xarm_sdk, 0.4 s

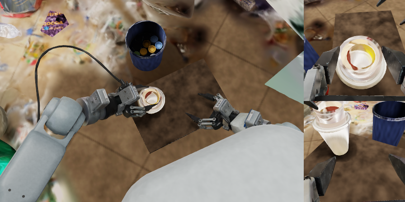R 271 -185 252, 73 47 -49, 53 -85 -2, 77. L 342 -63 291, 1 -81 -58, -100 0 -2, 60. Camera 104 38 1207, 23 -10 -97, -41 -91 0
right.set_servo_cartesian([270.5, -184.6, 251.6, -178.2, -60.6, 30.7])
right.set_gripper_position(648)
left.set_servo_cartesian([342.4, -62.8, 290.5, -177.7, -54.3, -91.9])
left.set_gripper_position(504)

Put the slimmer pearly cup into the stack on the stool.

right.set_servo_cartesian([270.5, -184.6, 251.5, -178.2, -60.6, 30.8])
right.set_gripper_position(650)
left.set_servo_cartesian([341.7, -58.5, 300.2, -177.5, -54.2, -92.1])
left.set_gripper_position(537)
